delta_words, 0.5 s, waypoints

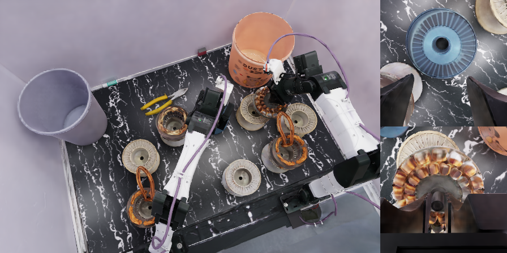R 311 848 392, -48 83 28, 56 4 83, 16. L 86 868 330, 27 79 56, 90 0 -44, 73. Camera 1045, 0 95 31, 100 0 0

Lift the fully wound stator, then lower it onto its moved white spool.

R left 54 down 7 near 46 tipaway 2 close 16 L left 78 up 34 near 34 tipnear 4 cw 3 tipleft 2 open 1
